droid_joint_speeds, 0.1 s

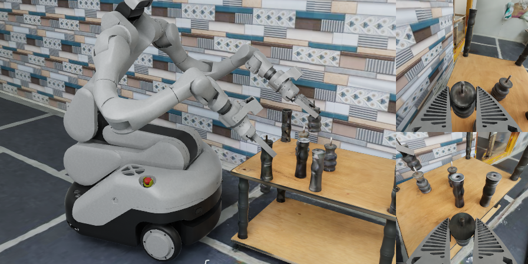R joints -25 -48 -23 -123 81 -69 -25, 568 -90 488, 58 40 -71, 56 -83 -2, 55. L joints 33 40 3 -112 -74 61 36, 683 282 533, 81 -8 -58, -5 -100 7, 57. Base. Camera 871 -1616 1118, -33 88 -34, 93 36 0

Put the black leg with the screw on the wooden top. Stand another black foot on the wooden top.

[0.17, 0.17, -0.11, 0.16, 0.05, -0.08, -0.13, 0.88, -0.33, 0.15, 0.53, 0.41, 0.04, -0.18, -0.21, 0.85, 0.000, 0.000, 0.00]
